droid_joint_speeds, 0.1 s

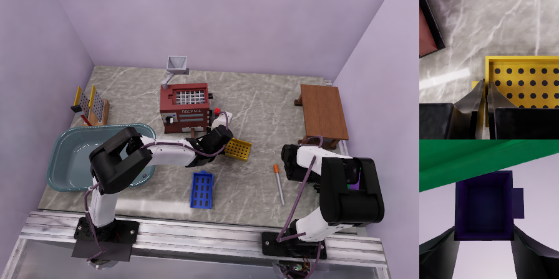R joints 3 93 39 -61 78 -46, 181 -465 155, -2 -98 -18, 94 -8 32, 56. L joints -52 117 68 7 -29 -25, 357 -46 32, 78 -22 -58, -26 -97 2, 3. Camera -104 -37 849, 49 3 -87, 7 -100 1

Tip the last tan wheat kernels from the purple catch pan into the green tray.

[0.01, 0.04, 0.00, -0.06, 0.00, 0.05, 0.82, 0.00, 0.00, 0.00, 0.00, 0.00, 0.00, 1.00]
